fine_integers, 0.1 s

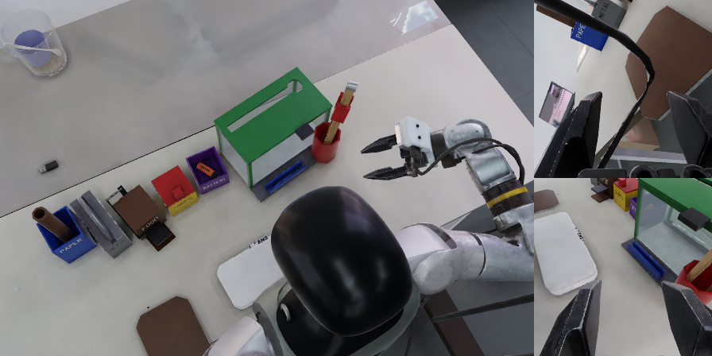R 182 -211 150, 40 79 -48, 89 -45 0, 41. L 24 232 56, 96 7 -27, -19 -52 -83, 46. Camera -51 124 968, 34 -19 -92, -49 -87 0
18184,-21055,15026,-19708,-12168,-11763,4115,2352,23173,5594,-18518,9686,-13492,4582

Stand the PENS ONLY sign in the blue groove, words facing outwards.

18198,-21043,15008,-19707,-12168,-11765,4174,977,22635,3997,-17172,11178,-12282,4560
